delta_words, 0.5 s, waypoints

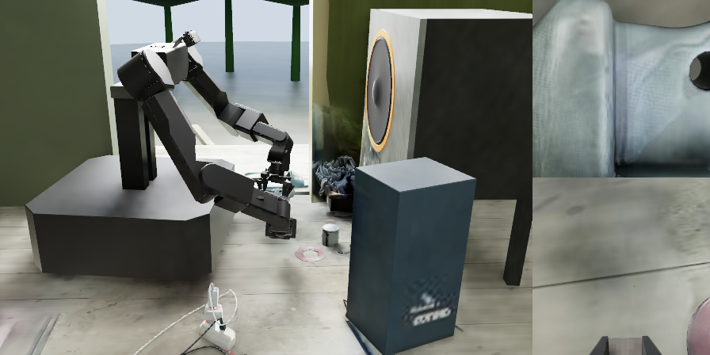R 53 807 1655, 4 59 81, 100 4 -8, 16. L 26 763 1862, -14 95 -27, -87 1 50, 90. Camera 899, 0 34 94, 100 0 0

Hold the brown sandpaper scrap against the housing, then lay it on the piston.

R right 2 up 45 away 24 tipaway 12 ccw 5 tipright 2 close 2 L right 37 up 10 near 24 tipaway 1 cw 9 close 20
